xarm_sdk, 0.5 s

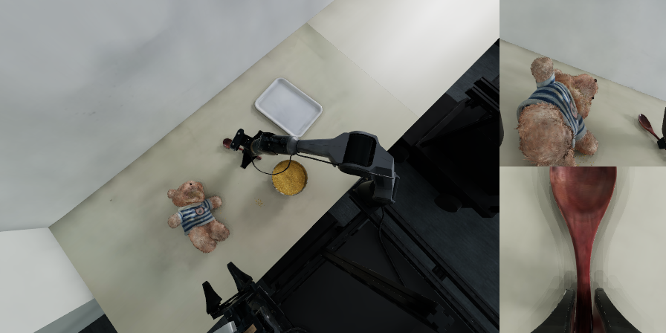R 448 -72 19, 35 12 -93, 33 -94 0, 10. L 186 273 217, 98 -11 -13, -5 -91 42, 99. Camera 259 83 826, 16 -15 -98, -69 -73 0
right.set_servo_cartesian([448.1, -72.0, 18.7, 179.9, -21.9, 19.4])
right.set_gripper_position(84)
left.set_servo_cartesian([185.8, 273.0, 217.0, 107.6, -63.8, 67.6])
left.set_gripper_position(850)

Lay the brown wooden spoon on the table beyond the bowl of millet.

right.set_servo_cartesian([447.1, -71.8, 21.0, 179.7, -21.7, 19.8])
right.set_gripper_position(379)
